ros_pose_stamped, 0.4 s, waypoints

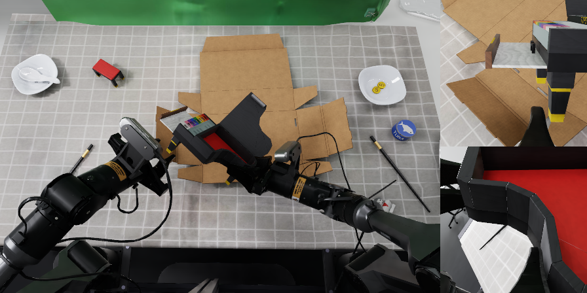R 210 -25 153, 40 89 -21, 56 -42 -71, 55. L 217 135 221, 58 -44 -69, -69 -72 -13, 39. Camera 2 2 856, 34 2 -94, 2 -100 -2
right_pose: {position: {x: 0.2101, y: -0.0252, z: 0.1533}, orientation: {x: -0.768, y: -0.127, z: -0.347, w: 0.523}}
right_gripper: {position: 0.0551}
left_pose: {position: {x: 0.2169, y: 0.1349, z: 0.2214}, orientation: {x: 0.843, y: -0.365, z: 0.385, w: 0.092}}
left_gripper: {position: 0.0393}

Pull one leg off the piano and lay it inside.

right_pose: {position: {x: 0.2104, y: -0.0259, z: 0.1528}, orientation: {x: -0.768, y: -0.127, z: -0.348, w: 0.522}}
right_gripper: {position: 0.0403}
left_pose: {position: {x: 0.2394, y: 0.1179, z: 0.1900}, orientation: {x: 0.841, y: -0.357, z: 0.395, w: 0.100}}
left_gripper: {position: 0.0398}
